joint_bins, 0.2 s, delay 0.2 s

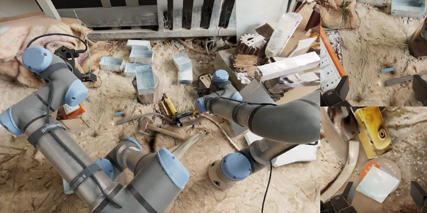R joints -70 -93 -133 -47 89 -71, 409 -303 46, -3 -3 -100, 100 0 -3, 80. L joints -45 -53 -112 -84 71 39, 371 371 408, 46 2 -89, 3 -100 0, 88. Camera -146 21 1004, 52 0 -85, -4 -100 -3

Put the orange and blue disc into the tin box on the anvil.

128 125 127 132 128 129 233 128 128 128 128 128 128 255
